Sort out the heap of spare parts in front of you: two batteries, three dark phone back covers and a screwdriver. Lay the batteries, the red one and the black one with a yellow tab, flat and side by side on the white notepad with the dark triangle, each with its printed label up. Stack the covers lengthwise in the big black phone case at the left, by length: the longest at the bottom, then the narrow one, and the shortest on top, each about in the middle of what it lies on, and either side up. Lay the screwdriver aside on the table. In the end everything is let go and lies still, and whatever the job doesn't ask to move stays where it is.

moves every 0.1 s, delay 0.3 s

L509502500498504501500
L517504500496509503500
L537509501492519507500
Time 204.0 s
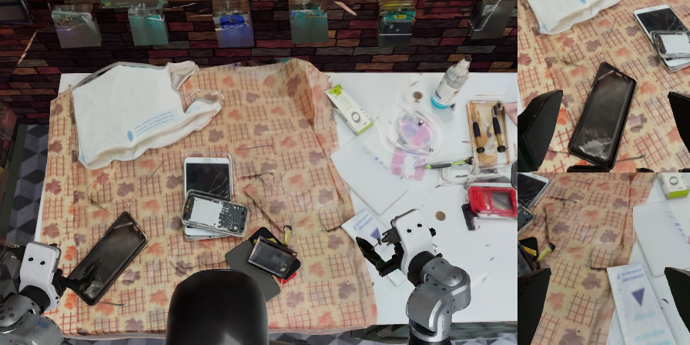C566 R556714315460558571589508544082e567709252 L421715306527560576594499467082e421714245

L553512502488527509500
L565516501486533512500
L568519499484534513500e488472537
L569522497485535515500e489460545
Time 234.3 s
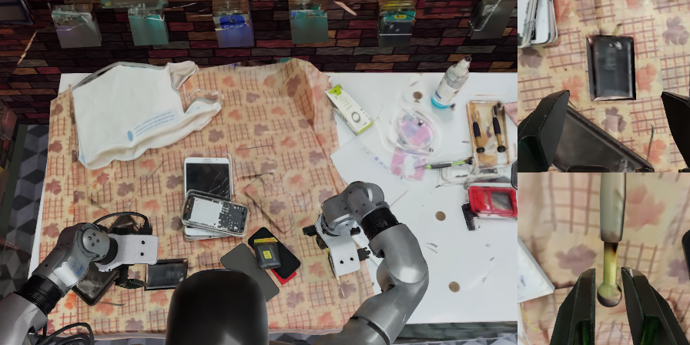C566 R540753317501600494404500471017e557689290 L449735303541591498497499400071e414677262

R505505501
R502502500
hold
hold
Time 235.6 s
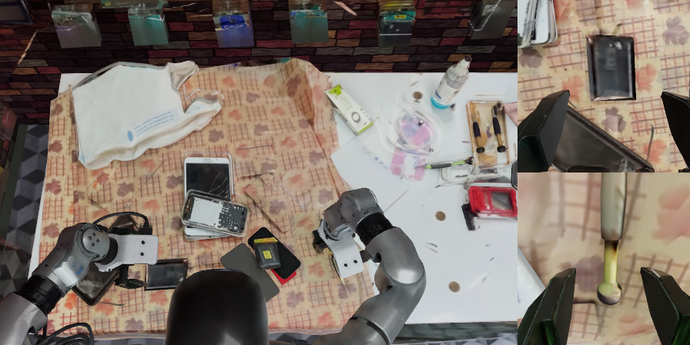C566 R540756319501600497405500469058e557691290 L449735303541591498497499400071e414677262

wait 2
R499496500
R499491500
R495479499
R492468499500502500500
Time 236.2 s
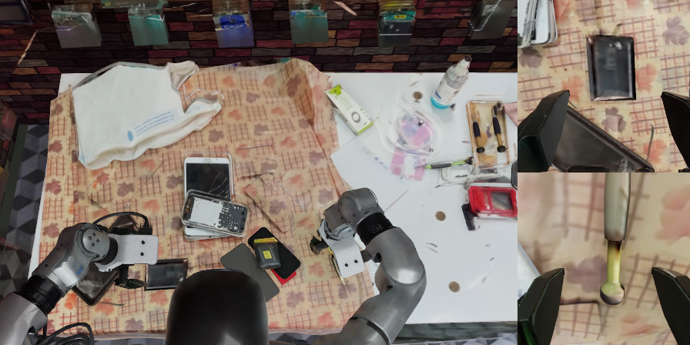C566 R541756318502600497405501469062e557690290 L449735303541591498497499400071e414677262

R477461496499503500500
R466459492498505500500
R452471486497507500500
R444484483496509499500
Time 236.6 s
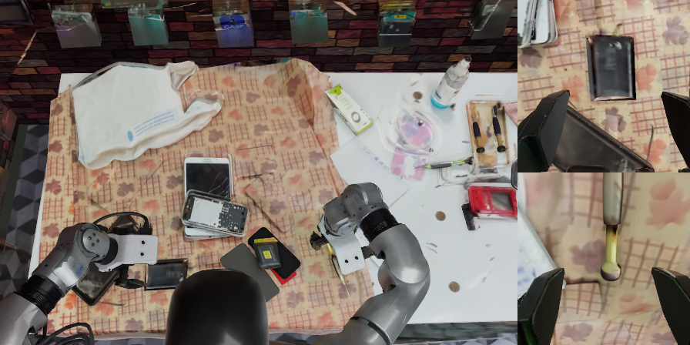C566 R537744320504600499404504471062e556686291 L449735303541591498497499400071e414677262

R441497482495509498500
R442502484496509498500
R458505489497508498500e473498513
R472506493498506499500e479494509
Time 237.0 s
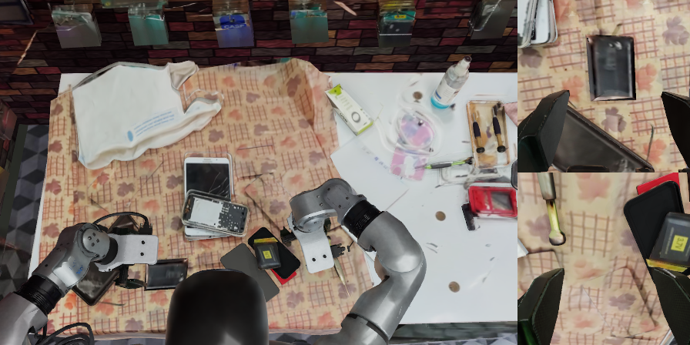C566 R517738316506600497403505478062e550681295 L449735303541591498497499400071e414677262

R489505496498504499500
R496504496498502500500
R499500498
R498499499
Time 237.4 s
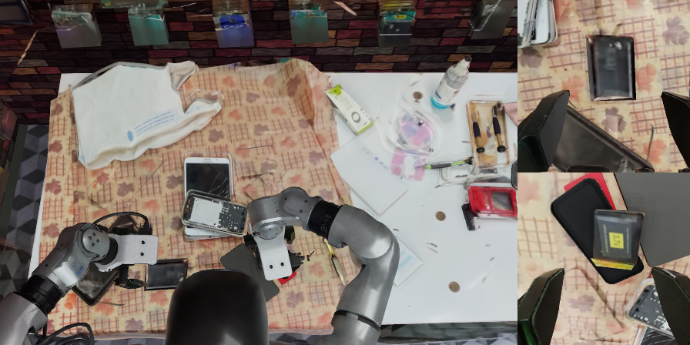C566 R507740313507600495402506483062e544681298 L449735303541591498497499400071e414677262

R498499499
R498499500
R498499500
R498499499
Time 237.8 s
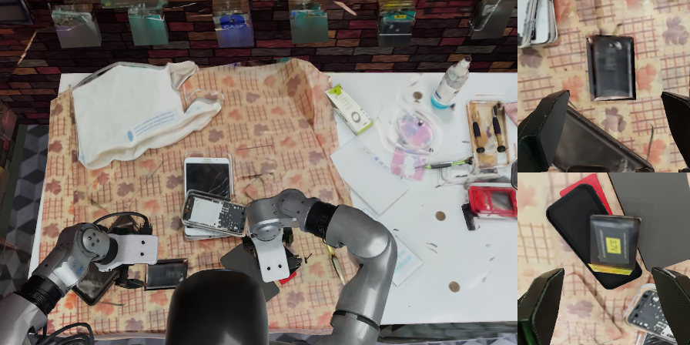C566 R508740313508600495402507484062e544682298 L449735303541591498497499400071e414677262

R498499499
R498499499
R498499499
R498499499
R498499499
R498507496502501503494
R499514492505501506494
R499521489508500508500
R498523489510500509500
R496519492510500509500
R496515496509500507500
R496510499505500505500
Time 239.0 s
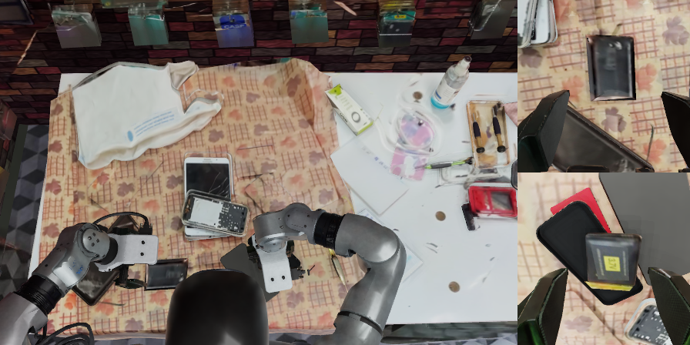C566 R508748308499600501401499486057e549685296 L449735303541591498497499400071e414677262

R497508499503500502500
R500507499
R500506498
R499504497
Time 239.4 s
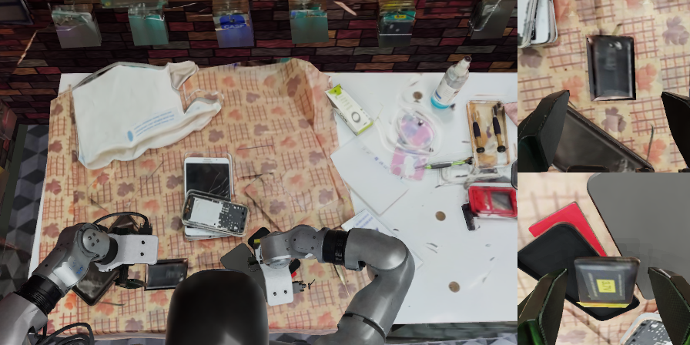C566 R507752308494600507401494487057e552688294 L449735303541591498497499400071e414677262

R499502498
R499502498
R499502498
R499501498
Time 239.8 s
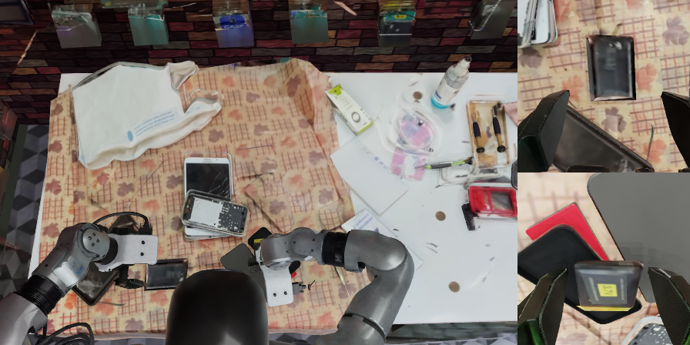C566 R507753308494600508401495487057e552689294 L449735303541591498497499400071e414677262

R500501498
R500501498
R500501498
R500501498
R500501498
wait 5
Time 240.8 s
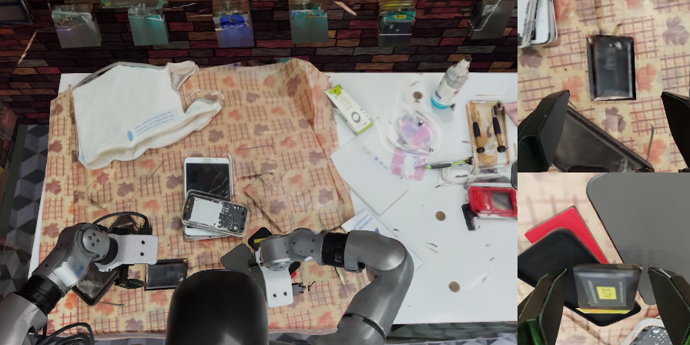C566 R507753307494600507401495486057e552689294 L449735303541591498497499400071e414677262

hold
R500499501
R500498501
R500497501
R500498500
R499498500
R499498501
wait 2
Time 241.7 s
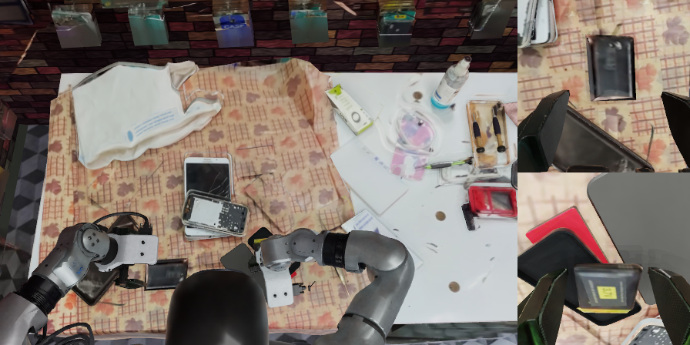C566 R507753307494600507401495486057e552689294 L449735303541591498497499400071e414677262

R499499501
R499499501
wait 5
R500499501500500500460
R500499501500500500460
R500500500500500500460
R500500500500500500460
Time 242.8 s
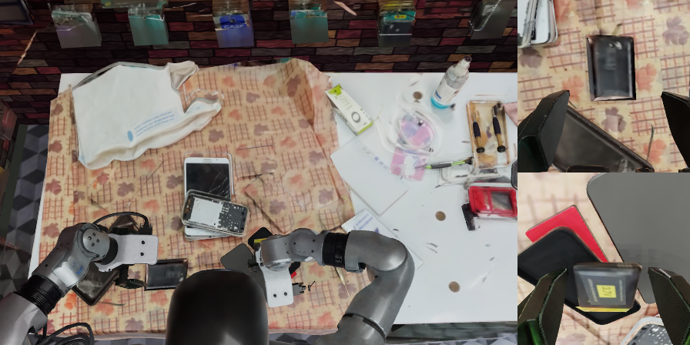C566 R507753308494599508401495486047e552689294 L449735303541591498497499400071e414677262

R500500500499500500460
hold
hold
hold
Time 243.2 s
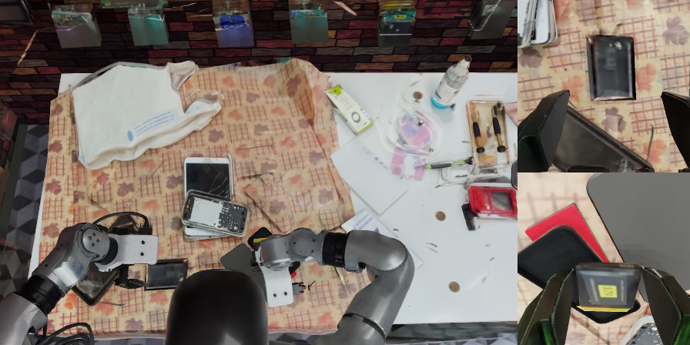C566 R507753308494599508401495486047e552689294 L449735303541591498497499400071e414677262

hold
R500496500
R500491500
R503479501501502500490
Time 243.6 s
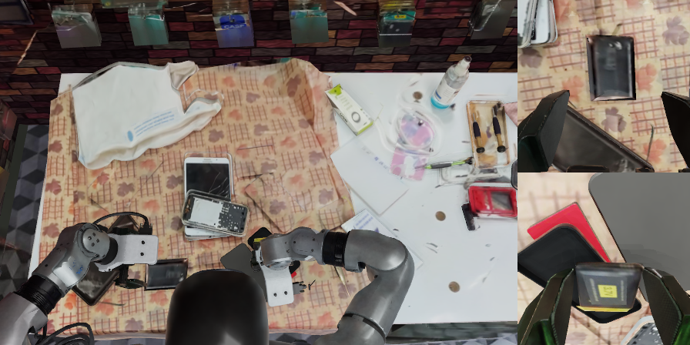C566 R507753308494600508401495486047e552688294 L449735303541591498497499400071e414677262

R506470501501504500490
R520466500502513500490
R533468498502520500490
R549479497503526499490
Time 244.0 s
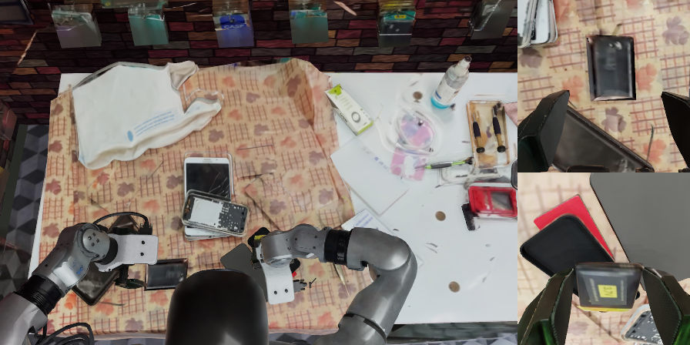C566 R509745309495599510401496490047e556684291 L449735303541591498497499400071e414677262

R558490495503528498490
R565497496503530497490
R566499497503530498490
R567501498503530497490
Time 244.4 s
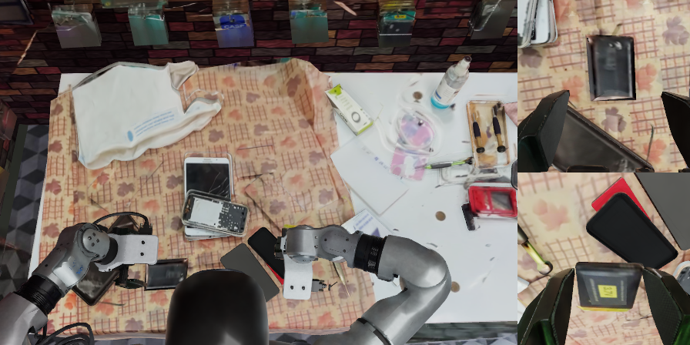C566 R526738309501599514402498519047e564677283 L449735303541591498497499400071e414677262

R568503498503531496490
R564512498502531496490
R560519497501530496490
R544522497500524496490
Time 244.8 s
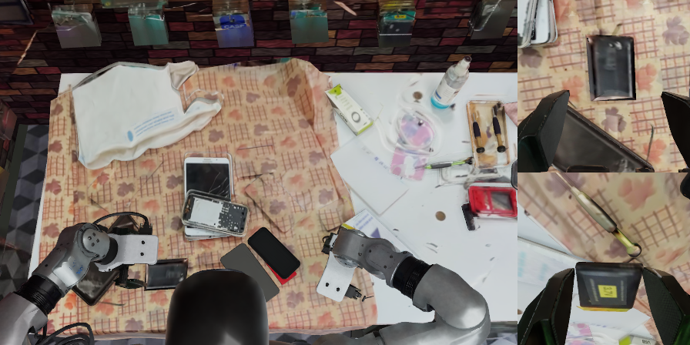C566 R549736309510598518415499553047e571671270 L449735303541591498497499400071e414677262

R533520497500518496490
R518513497500510497490
R512507496499505498490
R507504495499503499490
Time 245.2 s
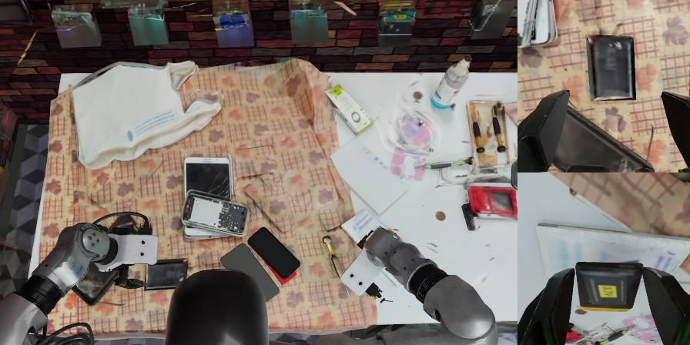C566 R564743310519597515434501575047e572671267 L449735303541591498497499400071e414677262

R506504495
R505503495
R505503495
R505503495
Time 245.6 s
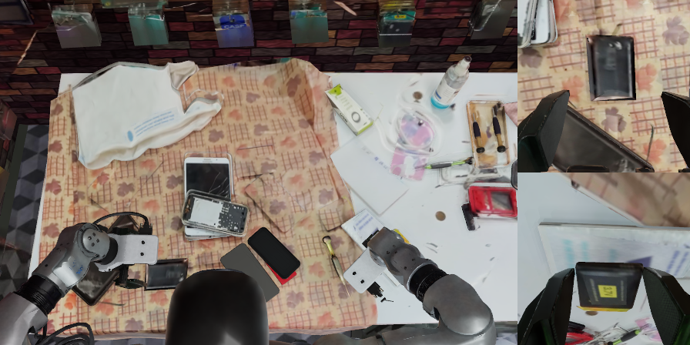C566 R565744310519597515436500577047e572672268 L449735303541591498497499400071e414677262

R505503495
R505503495
R505503495
R505502496
R504501498
R503500499
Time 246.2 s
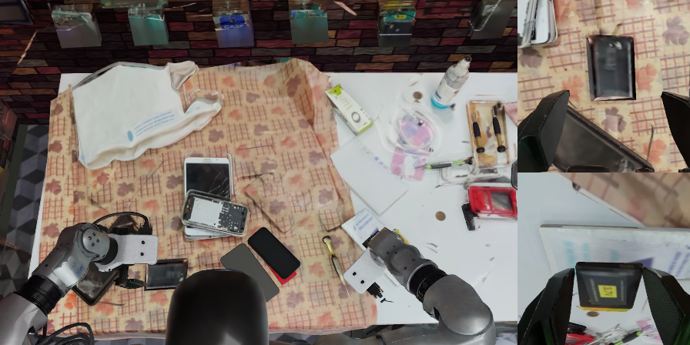C566 R566744309519597514437501577047e572672268 L449735303541591498497499400071e414677262

R502500499
R502500498
R502500498
R502500498
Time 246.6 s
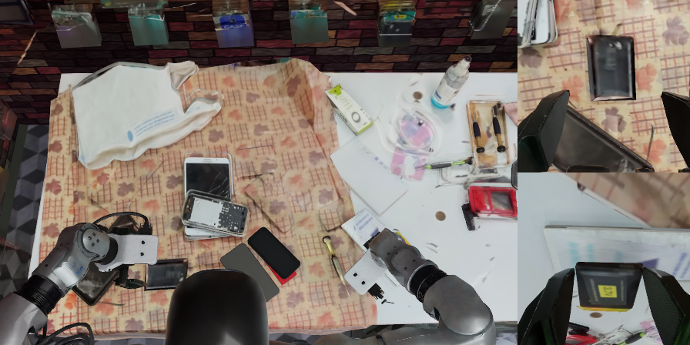C566 R567744309520597514437502578047e572672268 L449735303541591498497499400071e414677262

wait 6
R502509501
R504517502
R505520503500500499490
R506517504
R504513503
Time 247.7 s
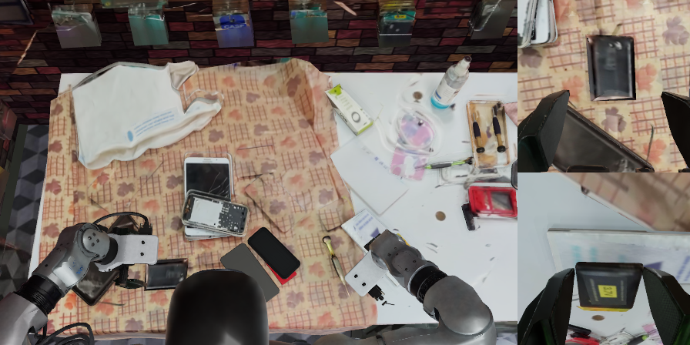C566 R567748308519597513438502578047e572673269 L449735303541591498497499400071e414677262

R503510502
R502506502
R501504502
R500502502
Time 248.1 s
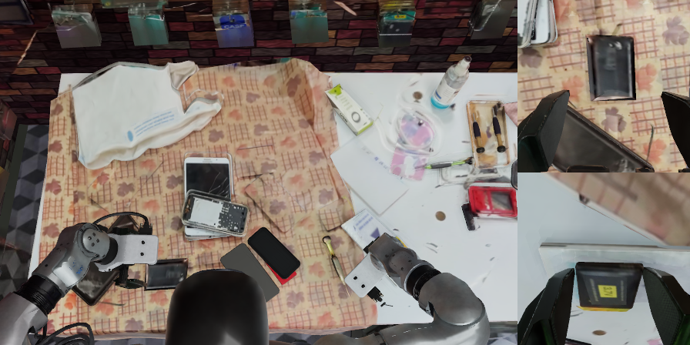C566 R568753308520597513438502578047e572676270 L449735303541591498497499400071e414677262

R500502502
hold
hold
hold
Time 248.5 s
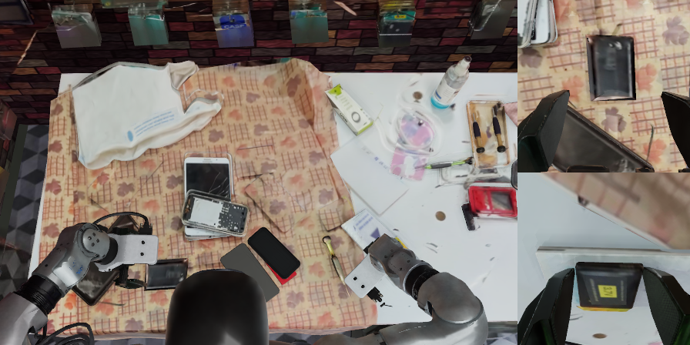C566 R568753308520597513438502578047e572677271 L449735303541591498497499400071e414677262

hold
hold
hold
hold
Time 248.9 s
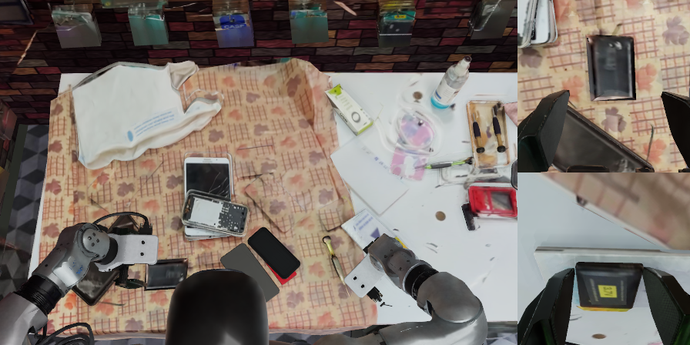C566 R568754309520597513438502578047e572677271 L449735303541591498497499400071e414677262

R500500500501500500514 L509501499500504502500
R500500500501500500510 L517502498501508504500
R499500499500500500507 L536502497502517509500
L548503496503524512500
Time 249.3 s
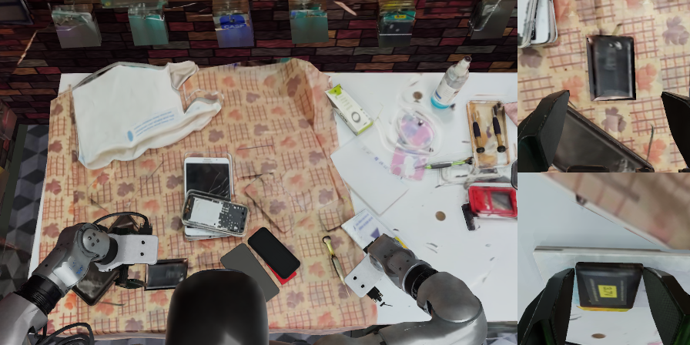C566 R568754309520597514438502578053e572677271 L451735303540591496495498400071e415678266

R500496499 L558503495505529515500
R499492499 L557504495506529516500
R501481500 L558504496509530516500
R502472501 L556505498510529516500
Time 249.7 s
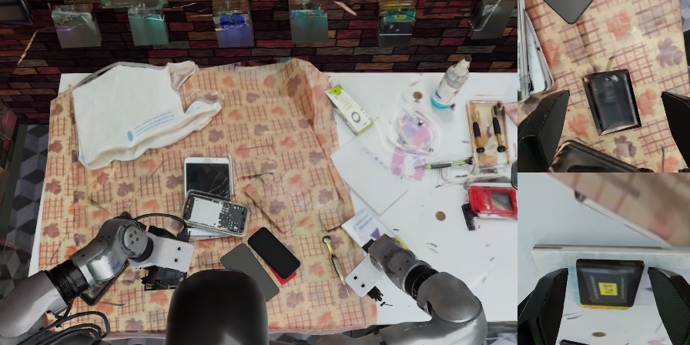C566 R569753309521597514438502578057e572676270 L470736301526596489463499407071e424681279

R507463502 L552510500511527514500
R510460501 L547514503512525512500
R509466501 L532516504510519509500
R508475501 L520514506508514506500
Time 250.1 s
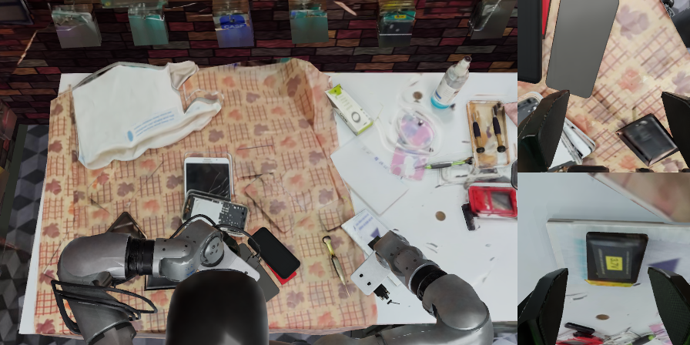C566 R571745309523596514438503578057e572672268 L491738298508599491432499427071e442683294

R502486501 L507508507505507503500
R500492502 L503502506504503501500
R498496502 L501499505
R499497502 L501498503
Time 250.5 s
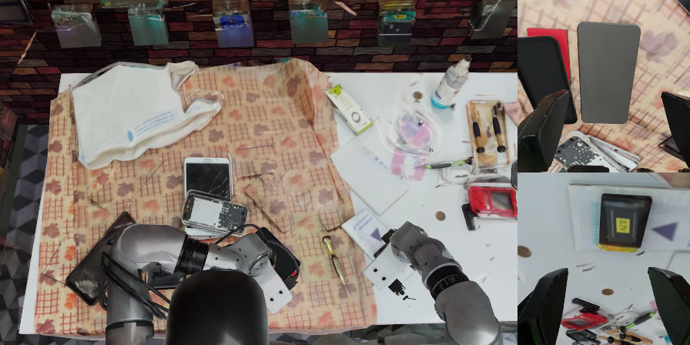C566 R575736309522597513437504577057e572668264 L500744298499600498419498441071e457684298

R499497502 L501498503
R499497502 L501498503
R499497502 L501498502
R499497502 L501498503
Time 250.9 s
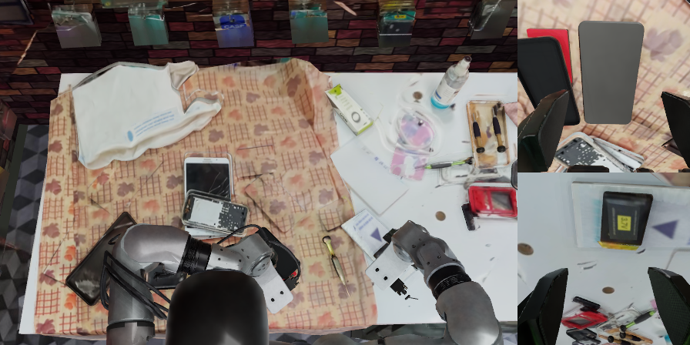C566 R575736309522597513437504577057e572668264 L499744298498600498419498441071e457684299

R499497502 L501498503
R499497502 L501498503
R499498502 L501498503
L501498503
L501498503
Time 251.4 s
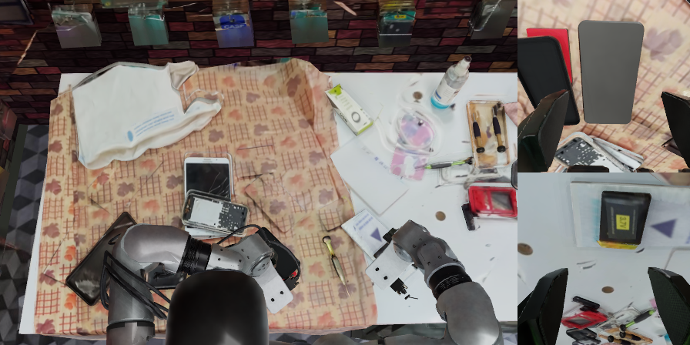C566 R574735309521597514437503578057e572667263 L499744298498600498419498441071e457684299

L501498503
L501498503
L501499502
hold
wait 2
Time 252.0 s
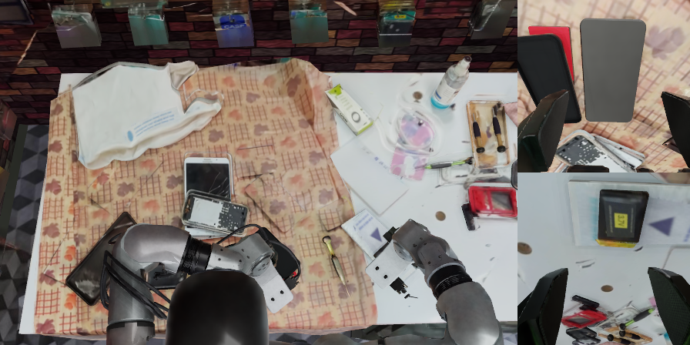C566 R574735310521597514437502578057e572667263 L500744299498600500419498441071e457684299

L501507500
L501515499
L502524498
L501527499
L501524500
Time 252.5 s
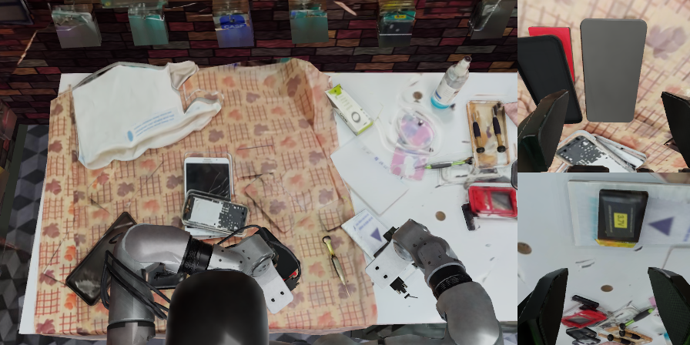C566 R574735310521597514437502578057e572667263 L500746299498600500419498442071e458686298

L500520501
L500515500
L500511500
L500507500
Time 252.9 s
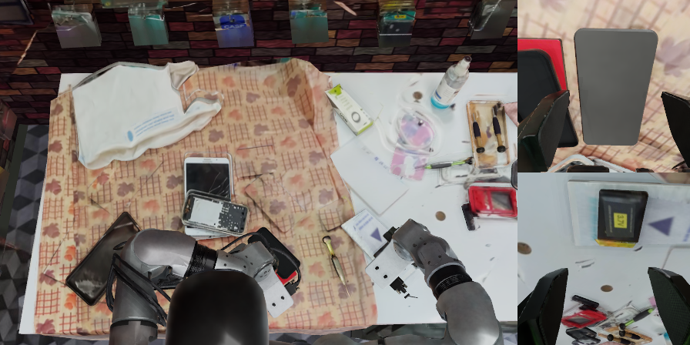C566 R574735310521597514437502578057e572667263 L500755298498600500419499441071e459691298

L500505499
L500504499
L500503499
L500502499
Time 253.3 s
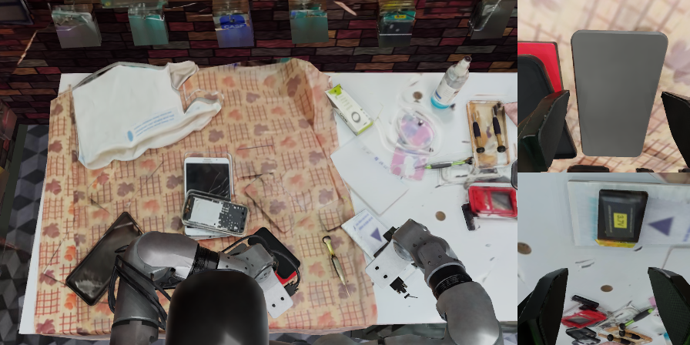C566 R574735310521597514437502578057e572667263 L500757299498600501419499441071e460692298

L500501498
L500501498
hold
hold
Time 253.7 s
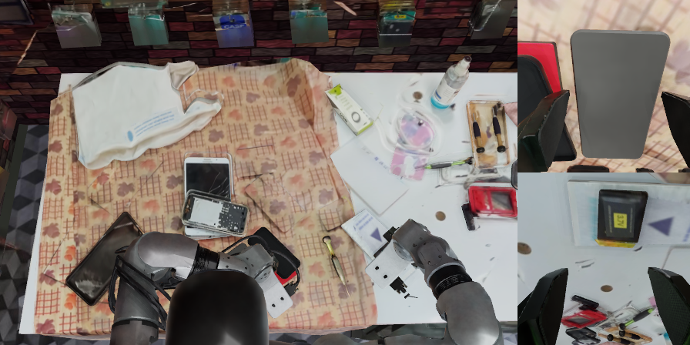C566 R574735310521597514437502578057e572667263 L500757299498600500419499441071e460693297

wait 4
L500500500500500500460
L500500500500500500460
L500500500499500500460
L500500500499500500460
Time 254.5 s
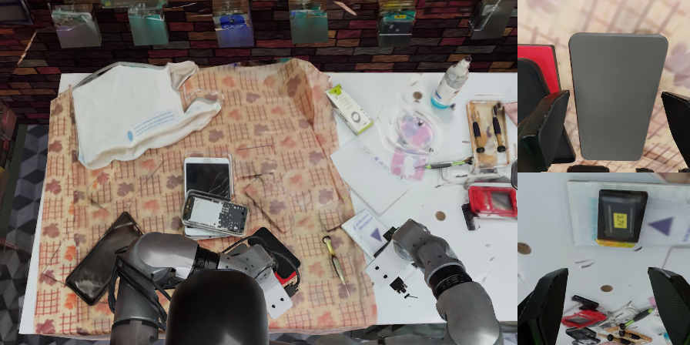C566 R574735310521597514437502578057e572667263 L500757298498600500419499442064e460693297

L500500500500500500460
hold
hold
hold
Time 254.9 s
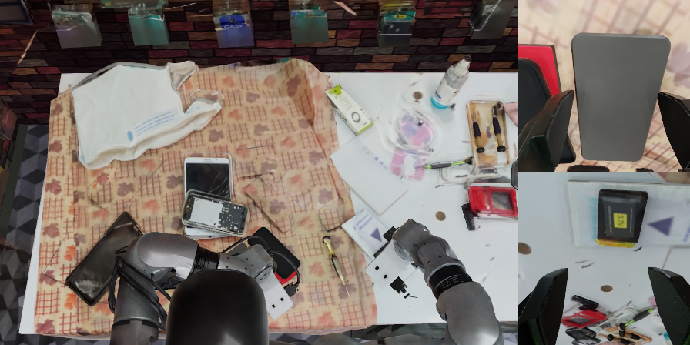C566 R574735310521597514437502578057e572667263 L500757298498600500419499442064e460693298

hold
L500496500
L500491500
L498479501500497500490
L496468502499494500490
L485460503499483500490
L477457503499474500490
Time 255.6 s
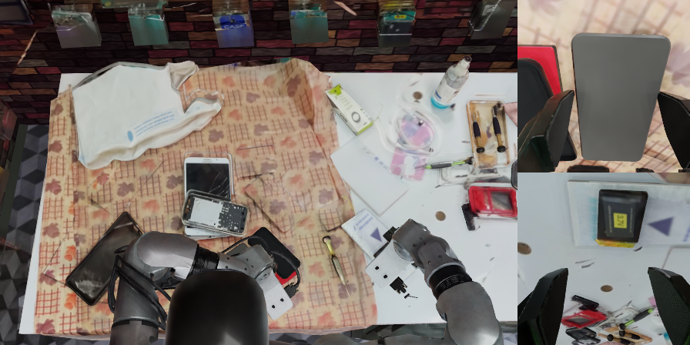C566 R574735310521597514437502578057e572667264 L500755299499600501419500441064e458691298

L462465506499465499490
L452475508498461499490
L443487511498459499490
L441494512499460500490
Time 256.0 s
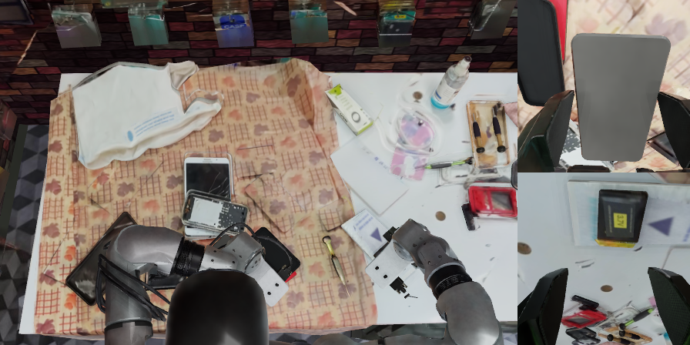C566 R574735310521597514437502578057e572667264 L492741301498600501438500421064e450685297

L440497513500460500490
L440498514500460499490
L439498515500460499490
L439497517501460499490
